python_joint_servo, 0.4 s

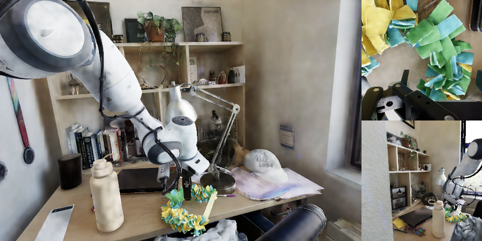R joints -9 32 -1 -114 36 160 24, 664 -113 66, 32 15 -93, 87 35 36, 88. Camera 47 -392 490, 89 42 -19, 41 -91 -7
arm.servo_j([-0.159, 0.565, -0.020, -1.983, 0.630, 2.797, 0.412])
arm.gripper.move(0.088)

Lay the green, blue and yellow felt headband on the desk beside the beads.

arm.servo_j([-0.158, 0.698, -0.001, -1.882, 0.646, 2.844, 0.404])
arm.gripper.move(0.083)
